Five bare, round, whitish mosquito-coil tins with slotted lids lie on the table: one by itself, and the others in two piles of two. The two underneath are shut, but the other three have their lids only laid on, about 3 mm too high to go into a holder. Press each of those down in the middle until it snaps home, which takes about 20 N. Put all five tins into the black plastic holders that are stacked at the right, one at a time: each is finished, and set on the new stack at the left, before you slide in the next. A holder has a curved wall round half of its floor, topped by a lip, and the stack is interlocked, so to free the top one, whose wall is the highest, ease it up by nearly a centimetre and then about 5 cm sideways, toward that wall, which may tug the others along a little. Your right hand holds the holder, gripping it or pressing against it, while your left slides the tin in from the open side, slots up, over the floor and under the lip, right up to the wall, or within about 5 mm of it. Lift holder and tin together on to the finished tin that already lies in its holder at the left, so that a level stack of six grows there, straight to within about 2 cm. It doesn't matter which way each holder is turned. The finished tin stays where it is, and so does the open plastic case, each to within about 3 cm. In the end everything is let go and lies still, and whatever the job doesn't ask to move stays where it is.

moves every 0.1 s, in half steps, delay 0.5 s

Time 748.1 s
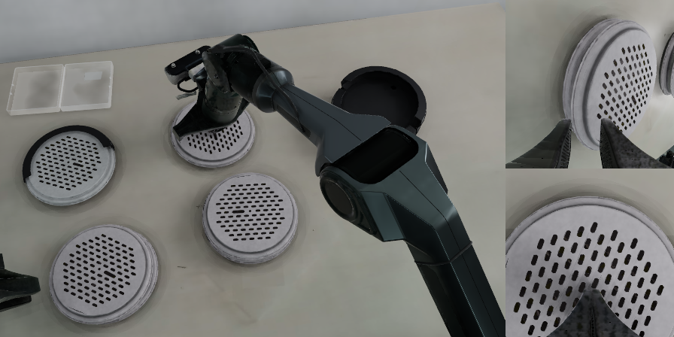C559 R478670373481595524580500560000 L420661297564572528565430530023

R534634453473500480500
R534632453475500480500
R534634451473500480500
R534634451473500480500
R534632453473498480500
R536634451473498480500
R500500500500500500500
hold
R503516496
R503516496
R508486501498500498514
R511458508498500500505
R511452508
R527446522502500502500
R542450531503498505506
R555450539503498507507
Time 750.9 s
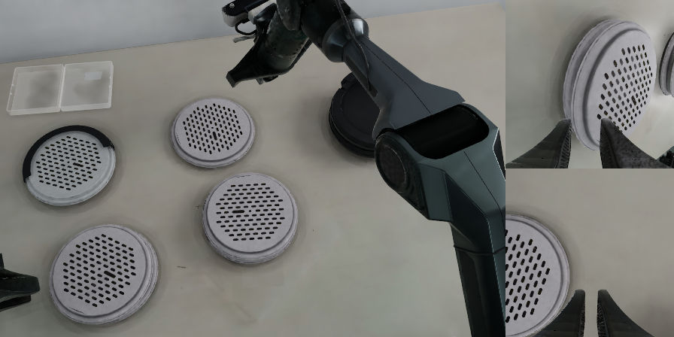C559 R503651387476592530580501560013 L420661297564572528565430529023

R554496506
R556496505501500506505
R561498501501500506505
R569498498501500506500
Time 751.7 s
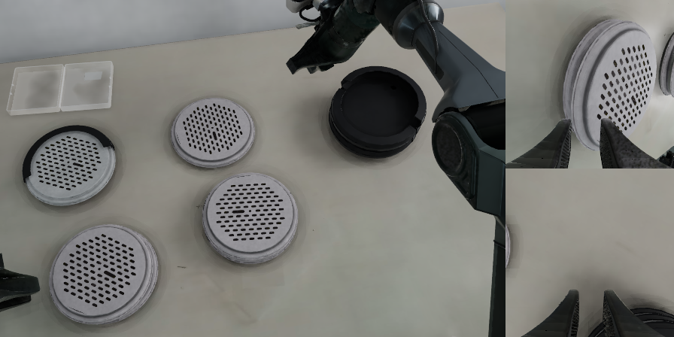C559 R524649390474591532581502558021 L420661297564572528565430529023

R553496498503502507500
R555496496503502505505
R562498493503502505505
R568498490503502505500
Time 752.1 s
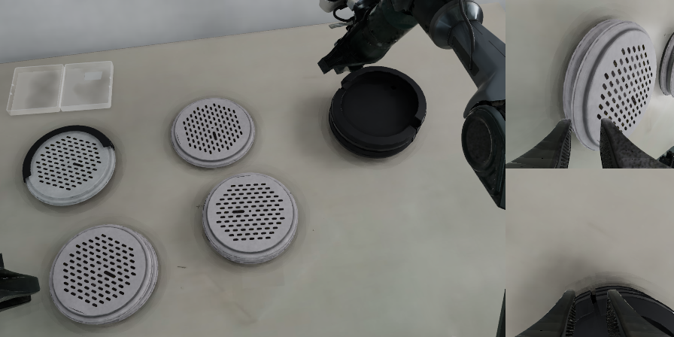C559 R537649390474591532582503557026 L420661297564572528565430529023

R554500494503502505500
R548498493503502505500
R542498492505502505500
R538498492505502505500
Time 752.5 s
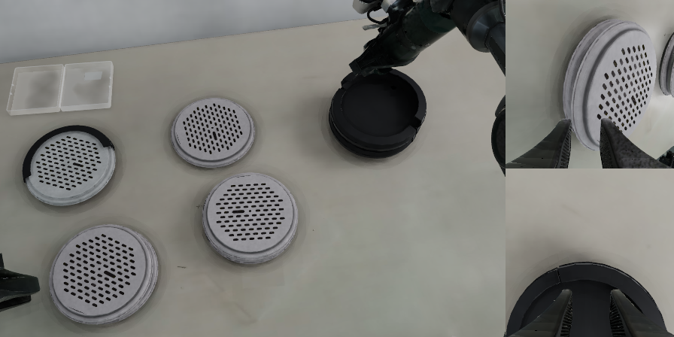C559 R547648389473590534583503556031 L420661297564572528565430529023

R531498495
R525498496504502503506
R519498495502500502506
R515498496
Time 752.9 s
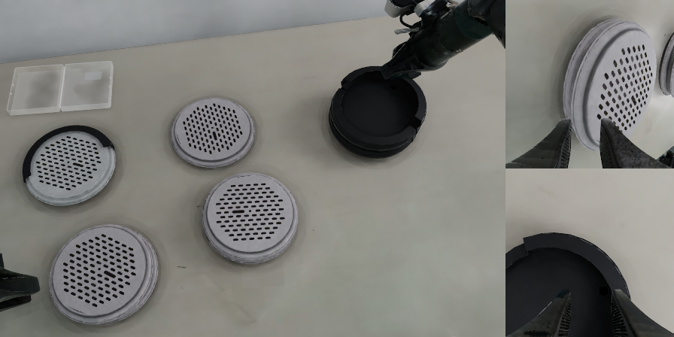C559 R558648387473589536584503555031 L420661297564572528565430529023

R513498496501500504500
R507500497
R505500495 L500500502
R507500497501502504500
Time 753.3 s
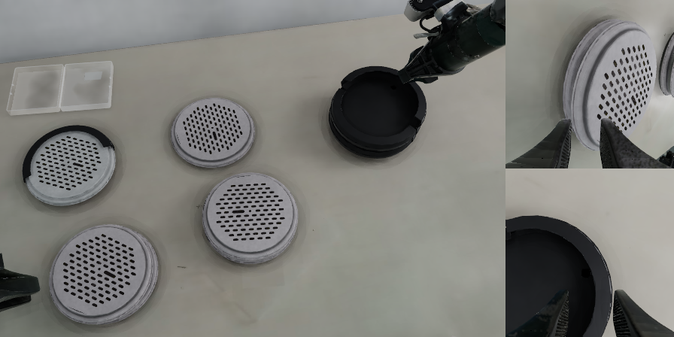C559 R564648386474589538585502553036 L420661297564572528565430529023

R509498495
R504498499
hold
R496498501
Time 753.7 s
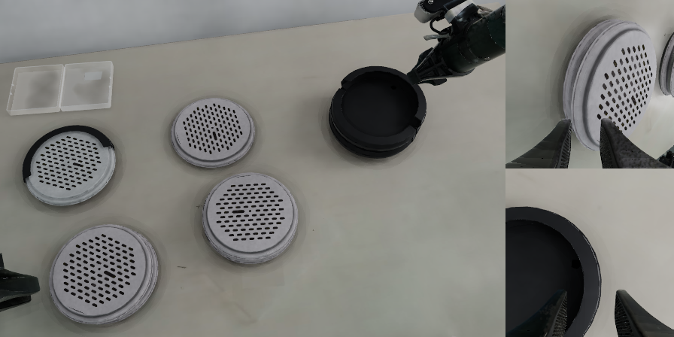C559 R566648386474588538585502553036 L420661297564572528565430529023

R494498501
R494498501
R496500501
hold
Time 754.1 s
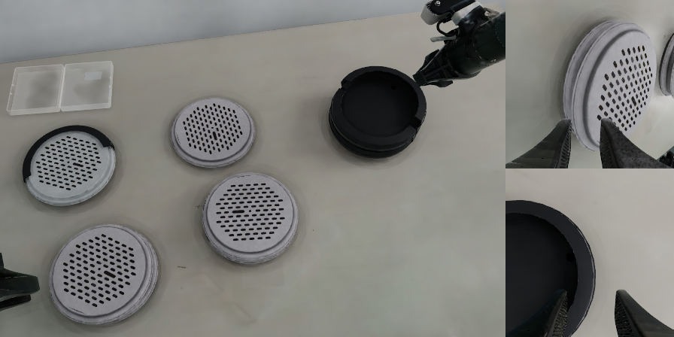C559 R568648385474588539585502552036 L420661297564572528565430529023

hold
hold
hold
R495514503 L515516508502500502505
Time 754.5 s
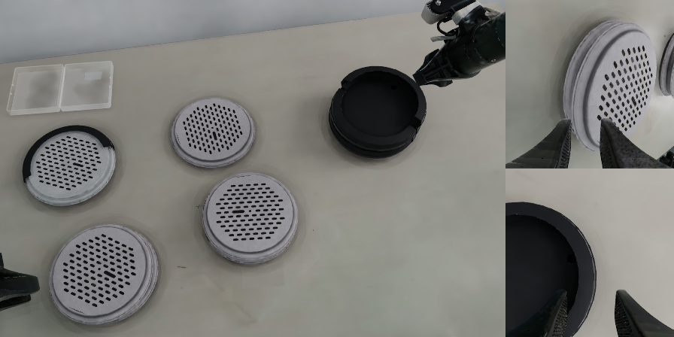C559 R568648385473588539585503552036 L420661297564572528565430529023

R491524509500504500500 L528532516502500500505
R488534512 L537536520
R486542514 L538532518
R482544513 L532520513
R482540511 L527512508
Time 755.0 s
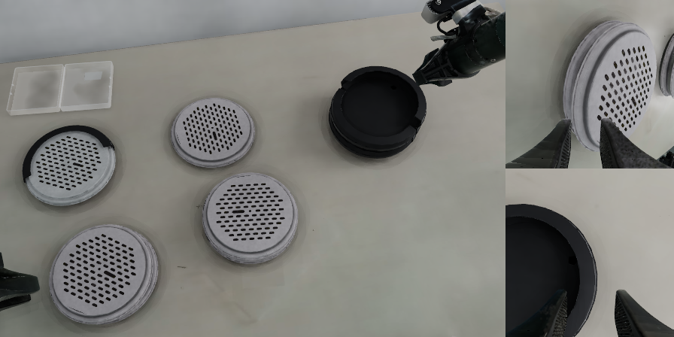C559 R568648385472588540585503552036 L420662298564571528565430530025

R484534510 L520518503
R486528510 L516526500
R486524510 L514526500
R486520510 L514522500
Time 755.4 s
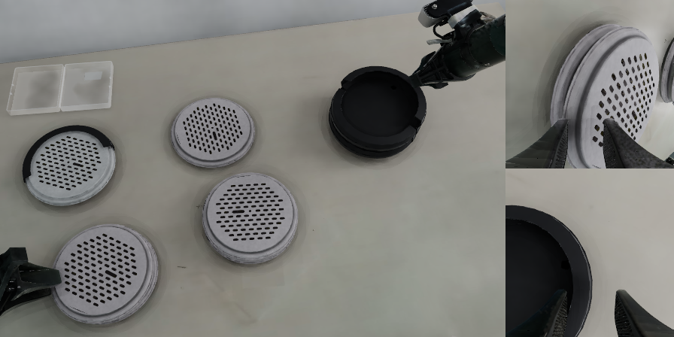C559 R567652387474587541586502551036 L426666302565571529564429529027

R489514508500502500464 L510516498499502506473
R491508507500502500464 L505516493497502506473
R491504507500500500479 L500514490497502506480
R491506503500500502482 L498516490497502506480
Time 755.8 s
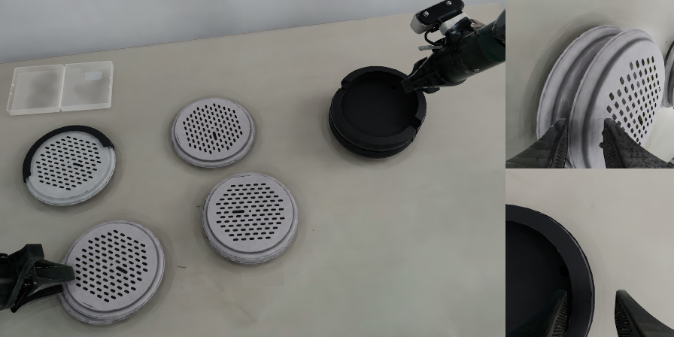C559 R566656388474588540586503550036 L430668303565570529564429529027

R491506503500500502482 L498516490497502506480
R493506503500500502482 L498514490497502506490
R494498501505500497490 L498502490497502506490
R494490501509500491490 L497490491497502506490
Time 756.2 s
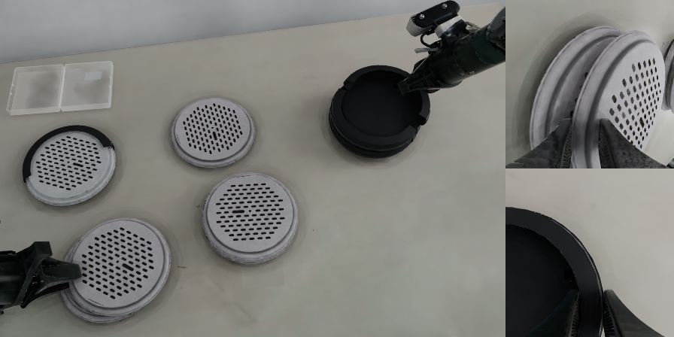C559 R566657389474588541586503550019 L431668304565570530563428529021

R508490515507500493490 L497472491
R523490532505500495490 L497456493
R538490544 L499442496
R542492543 L500436500
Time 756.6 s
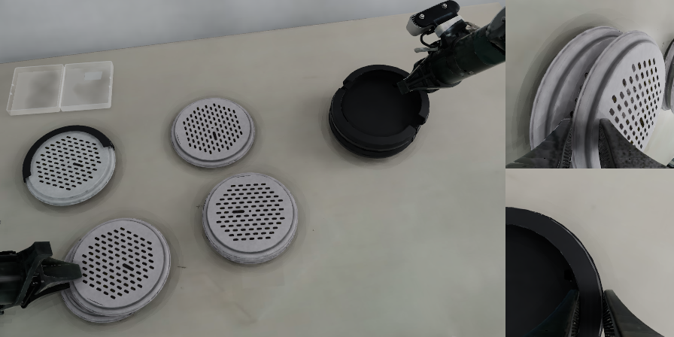C559 R565657389474587542587502550019 L431668304565570530564428529021

R540494532 L502440502
R533468523 L503432505
R528442518 L505422505
R521448509 L506436503
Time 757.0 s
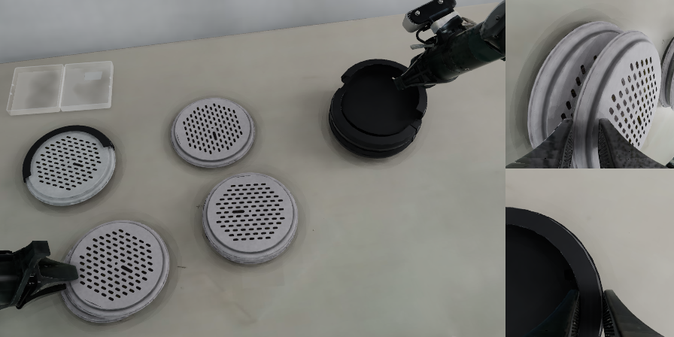C559 R566656394475586545586498550019 L431664302563573528566431530019

R516468500 L506456501
R513492496 L506472501503502496490
R513498496 L506476503505502497490
R513496496 L505476505505502495490
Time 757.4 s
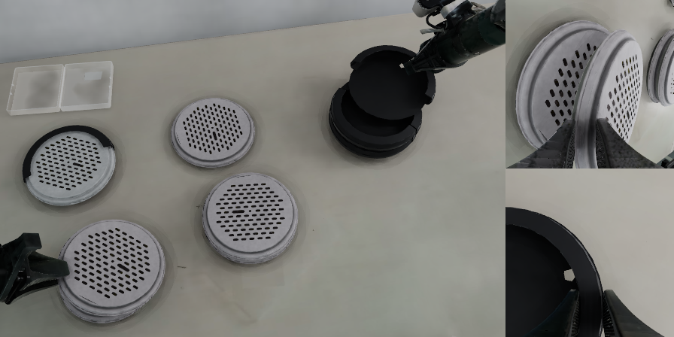C559 R570653400475586545586498550019 L430657303562573528567432530016

R512496498 L504480503505502497490
R510496498 L502488502
R506496499 L500494502
R502496498
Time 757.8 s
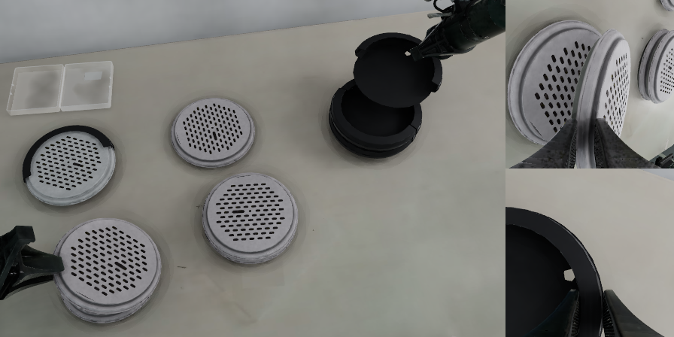C559 R571649400475586545586499551019 L430654303562573528567432531015

R500496500
hold
hold
hold
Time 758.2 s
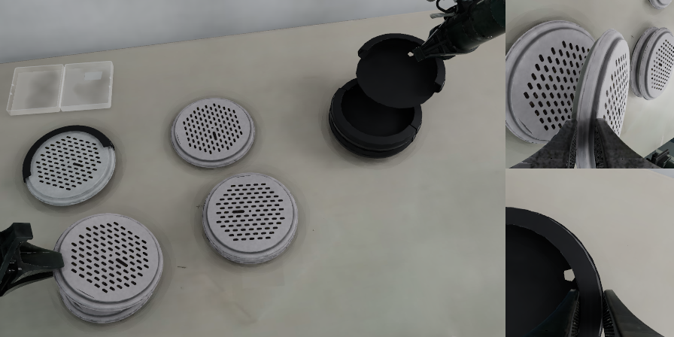C559 R572649400476587544587498550019 L431651303564572528566431529015

hold
R498502471 L507488517505498507490
R495506443 L515478537510496512490
R491510424502500502490 L528470553514492516490
R490510420 L537466560514490516490
R488508431 L536468556514488514490
R488504433504502503490 L541470549513486510490
R487504429 L548474546511484508490
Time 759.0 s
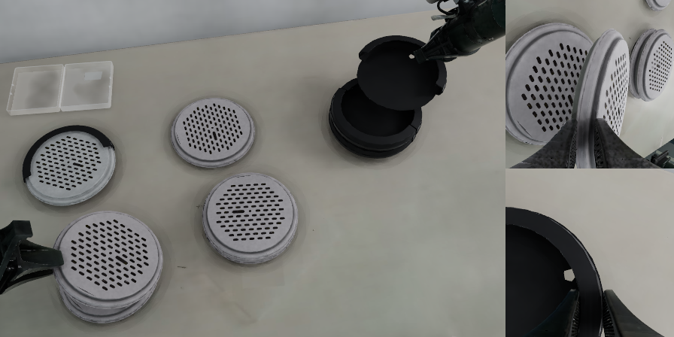C559 R572650395477587543587499550019 L432649305562573530567431527015

R486504421502504502490 L556474545509482505490
R484504417 L559478539508482501490
R484504417 L562480532508482499490
R486504417502504502490 L562482528508482499490
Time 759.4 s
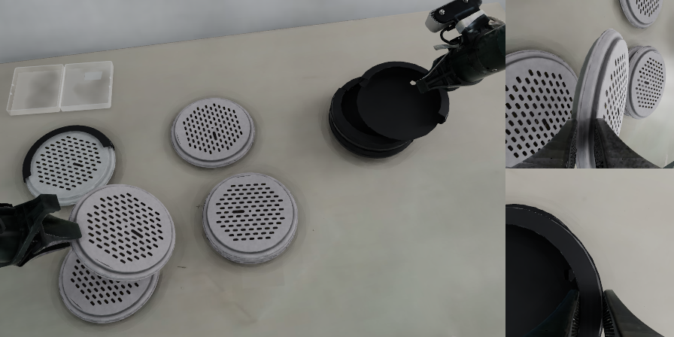C559 R570651382476587543587500550019 L439645312555575536572436525015

R491504442 L543486523506486499490
R491512442 L543484521507484497490
R490518434500502502490 L552482516507484495490
R488524421 L564480516509484493490
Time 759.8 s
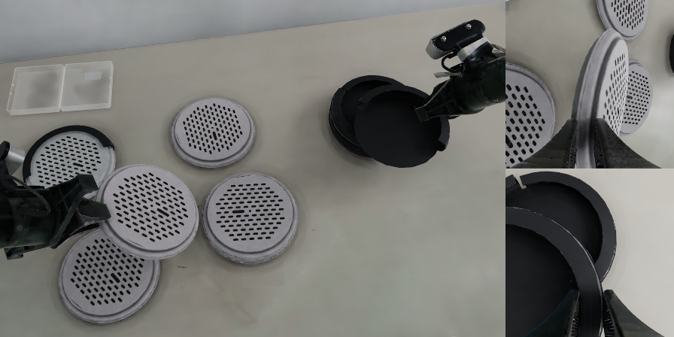C559 R568651368476587543587500549019 L449642317551575541572436527014

R491520442 L544482515507486495490
R492530448500502500490 L545484511507486493490
R492544446 L552484506507486493490
R492556436500504500490 L562484503507486491490
